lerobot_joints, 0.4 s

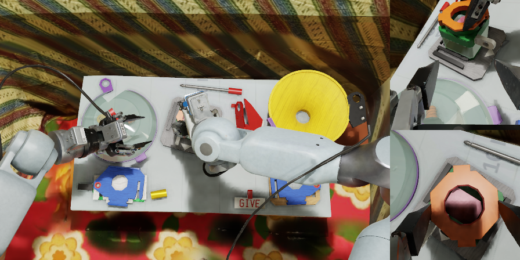R joints 5 65 -73 96 115 -19 53, 486 30 93, 41 19 -89, 40 -91 -1, 73. L joints 64 -43 -12 -97 -11 8 47, 438 144 122, 38 -72 -57, -92 -37 -14, 62. Camera 117 -5 1316, 27 2 -96, 7 -100 0
{"right_j1.pos": 4.9, "right_j2.pos": 65.0, "right_j3.pos": -73.1, "right_j4.pos": 96.0, "right_j5.pos": 115.2, "right_j6.pos": -19.4, "right_j7.pos": 52.8, "right_grip.pos": 72, "left_j1.pos": 64.5, "left_j2.pos": -43.3, "left_j3.pos": -12.4, "left_j4.pos": -96.7, "left_j5.pos": -11.5, "left_j6.pos": 7.6, "left_j7.pos": 47.2, "left_grip.pos": 61}

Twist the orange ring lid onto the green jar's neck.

{"right_j1.pos": 5.4, "right_j2.pos": 66.0, "right_j3.pos": -72.5, "right_j4.pos": 94.1, "right_j5.pos": 117.6, "right_j6.pos": -21.7, "right_j7.pos": 52.7, "right_grip.pos": 57, "left_j1.pos": 64.5, "left_j2.pos": -43.3, "left_j3.pos": -12.4, "left_j4.pos": -96.7, "left_j5.pos": -11.5, "left_j6.pos": 7.6, "left_j7.pos": 47.2, "left_grip.pos": 62}
